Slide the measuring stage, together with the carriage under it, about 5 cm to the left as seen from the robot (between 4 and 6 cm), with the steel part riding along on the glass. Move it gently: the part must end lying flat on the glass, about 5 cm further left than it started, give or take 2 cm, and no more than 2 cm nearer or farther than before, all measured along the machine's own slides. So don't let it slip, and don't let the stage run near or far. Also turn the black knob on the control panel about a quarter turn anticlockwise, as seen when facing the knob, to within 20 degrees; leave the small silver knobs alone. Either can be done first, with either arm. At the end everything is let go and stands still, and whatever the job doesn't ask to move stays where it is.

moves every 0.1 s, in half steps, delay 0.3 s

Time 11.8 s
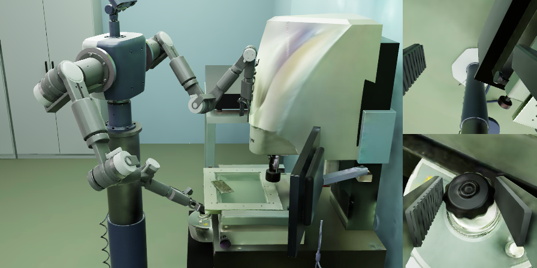C520 R501743688571558540554491417046e418655586 L550678791496600503537504407075e503654784

R506498493496480499500
R504498494496488499500
R502498499497494499500
hold
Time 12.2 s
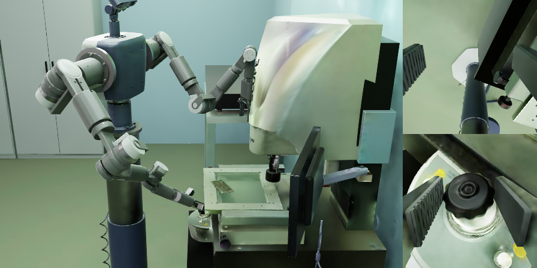C520 R500743689561560552571488431046e426645581 L550678791496600503537504407075e503654784

hold
hold
R497500499500500500517
R497500499500498500517
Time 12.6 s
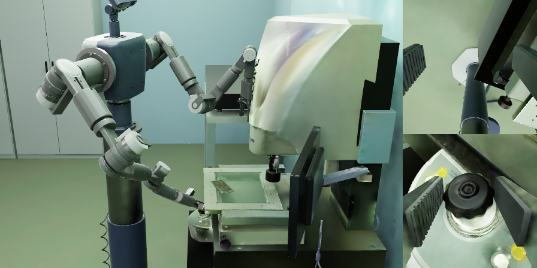C520 R500743689560560553573487432046e428642581 L550678791496600503537504407075e503654784

R500500500500498500513
hold
R491496493
R482492485
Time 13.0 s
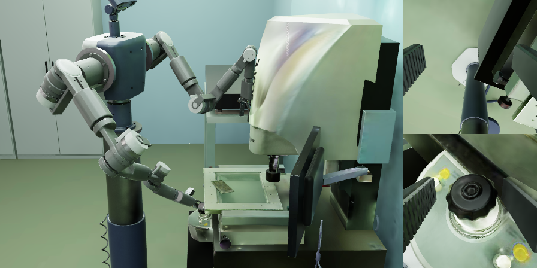C520 R500743689559560553573487433061e427642581 L550678791496600503537504407075e503654784

R461486474
R445480465
R445484467
R447490472
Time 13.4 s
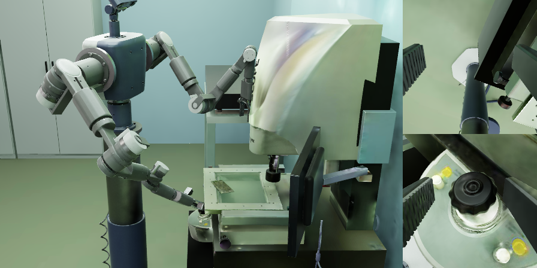C520 R497740687559560554573487433061e425641578 L550678791496600503537504407075e503654784

R462494482
R477498489
R490500495
hold
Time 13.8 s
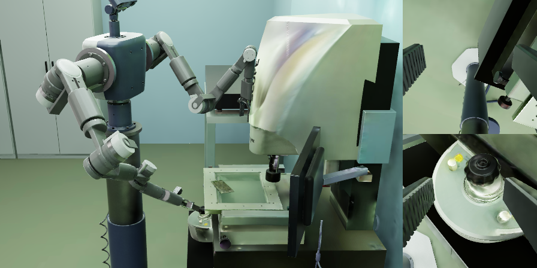C520 R486738681559560554573487433061e417640571 L550678791496600503537504407075e503654784

hold
hold
hold
hold
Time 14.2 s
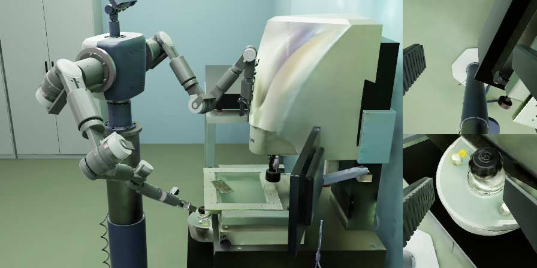C520 R485738681559560554573487433061e416640570 L550678791496600503537504407075e503654784

hold
hold
hold
hold
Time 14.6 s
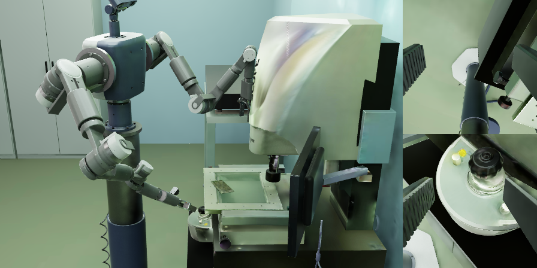C520 R485738681559560554573487433061e416640570 L550678791496600503537504407075e503654784

hold
hold
hold
hold
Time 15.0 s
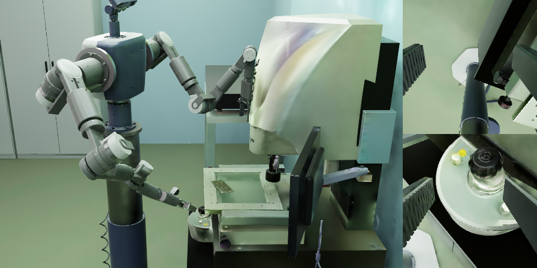C520 R485738681559560554573487433061e416640570 L550678791496600503537504407075e503654784

done
